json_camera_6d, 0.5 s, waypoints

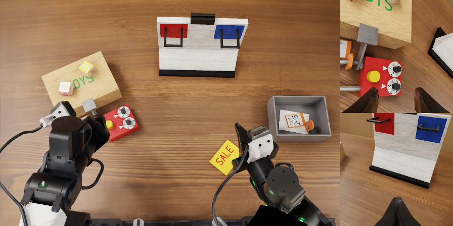R 162 36 772, -35 -80 49, 93 -37 7, 0. L -181 24 797, 10 -48 87, 71 -57 -40, 32. Camera 910, -1 -33 -94
{"right": {"position": [0.162, 0.036, 0.772], "rotation": [-0.122, -0.477, -0.870, 0.927, -0.367, 0.072], "gripper": 0.000}, "left": {"position": [-0.181, 0.024, 0.797], "rotation": [-0.692, -0.664, -0.283, 0.714, -0.574, -0.401], "gripper": 0.032}}

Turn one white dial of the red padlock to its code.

{"right": {"position": [0.112, 0.039, 0.777], "rotation": [-0.252, -0.488, -0.836, 0.900, -0.436, -0.016], "gripper": 0.000}, "left": {"position": [-0.170, 0.011, 0.795], "rotation": [-0.791, -0.591, -0.161, 0.604, -0.710, -0.363], "gripper": 0.031}}
